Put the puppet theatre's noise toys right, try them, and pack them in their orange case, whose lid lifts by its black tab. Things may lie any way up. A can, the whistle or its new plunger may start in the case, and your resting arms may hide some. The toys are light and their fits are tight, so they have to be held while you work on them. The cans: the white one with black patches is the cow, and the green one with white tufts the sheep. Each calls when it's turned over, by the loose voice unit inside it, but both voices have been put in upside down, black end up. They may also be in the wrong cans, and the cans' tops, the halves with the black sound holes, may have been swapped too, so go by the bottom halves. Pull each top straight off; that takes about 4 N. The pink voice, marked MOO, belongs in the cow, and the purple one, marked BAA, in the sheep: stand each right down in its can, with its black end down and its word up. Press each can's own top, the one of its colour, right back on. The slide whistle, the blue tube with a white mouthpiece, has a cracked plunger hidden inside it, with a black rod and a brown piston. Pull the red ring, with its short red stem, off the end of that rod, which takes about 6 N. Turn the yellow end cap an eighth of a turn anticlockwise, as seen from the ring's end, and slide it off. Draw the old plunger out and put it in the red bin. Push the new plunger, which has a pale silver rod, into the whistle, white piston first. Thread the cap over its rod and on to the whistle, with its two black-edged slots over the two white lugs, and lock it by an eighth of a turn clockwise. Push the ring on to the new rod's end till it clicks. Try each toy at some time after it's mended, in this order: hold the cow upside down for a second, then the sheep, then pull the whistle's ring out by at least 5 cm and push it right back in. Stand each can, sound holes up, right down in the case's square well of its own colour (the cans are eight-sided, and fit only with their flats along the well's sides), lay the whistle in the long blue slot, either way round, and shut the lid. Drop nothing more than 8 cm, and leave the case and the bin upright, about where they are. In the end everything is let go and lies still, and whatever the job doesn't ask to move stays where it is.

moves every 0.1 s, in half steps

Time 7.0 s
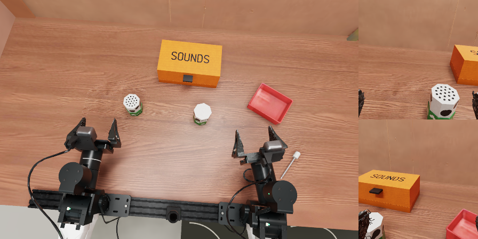C572 R557654296488498599599497512095 L442660305507506600600495494094

L517500509500502500465
L532498517500504500465
L549500528498504500484
L553506533496500502500
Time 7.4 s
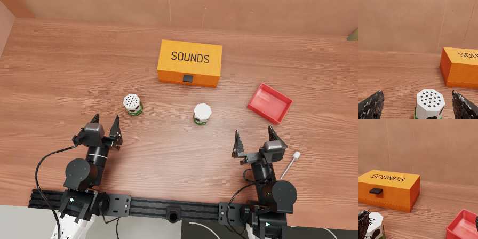C572 R557654296488498599599497512095 L448659307513504599599494487060

L556510539494498503500
L554510539494496503500
L562504545496496502500
L573486550500498500500
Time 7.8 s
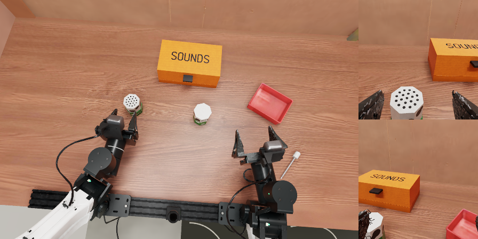C572 R557654296488498599599497512095 L463664314518511598598497482060

L590480562504502500500
L600486567506504497500
L615496572506506497500
L623508573504508500500
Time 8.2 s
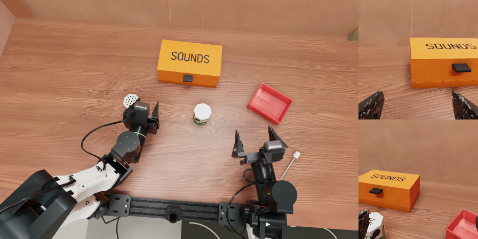C572 R557654296488498599599497512095 L481667324523512597597499477060

L629514573504510500500
L631516573506510499500
L619516572506510497500
L607518571508508497500
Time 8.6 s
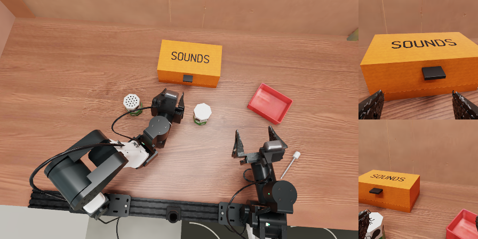C572 R557654296488498599599497512095 L499674335528514595596500471060

L576512568508506497500
L558508561508504497500
L536496539506504497500
L524488522506504497500
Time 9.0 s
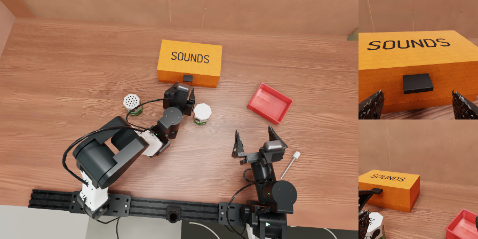C572 R557654296488498599599497512095 L508678343530513595595499470060

L513482513506504497500
L511484513506502499500
L511484513506502499500
L511484513506502499500
L511486511506502499500
L509486511506502499500
L509486511506502499500
L511486511506502499500
L511486511506502497500
L509486511506502497500
L509484511506502497500
L509484511506502497500
L509484511506502497500
L521486528508504495500
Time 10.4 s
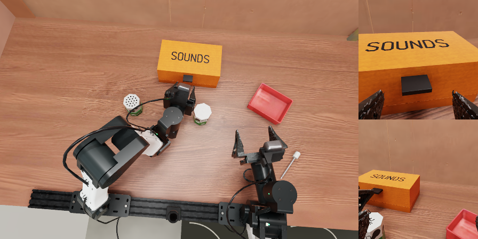C572 R557654296488498599599497512095 L509678344530513594595500470060

L530488546509506493500
L529500556510506497500
L521510556508504499500
L515520551506504503500
